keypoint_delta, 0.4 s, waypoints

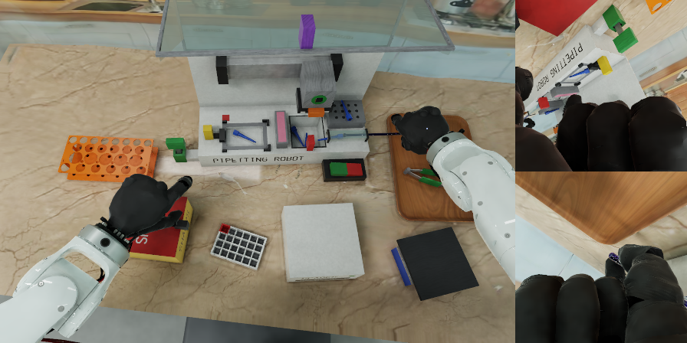R 351 708 420, -12 96 25, 1 25 -97, 2, tips -18 -124 183, -5 -139 188, -24 -119 108, -11 -113 98, 0 -120 88. L -148 619 220, 29 90 32, 20 -38 90, 38, tips -49 128 201, -38 170 196, -32 128 106, -16 126 95, -5 130 83. Camera 777, 1 91 41, 100 -1 0

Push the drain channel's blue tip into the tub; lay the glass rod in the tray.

R474500498500501496500499504t500500500i500500500r500500500 L500500500501498505499501496t501501500i501499500
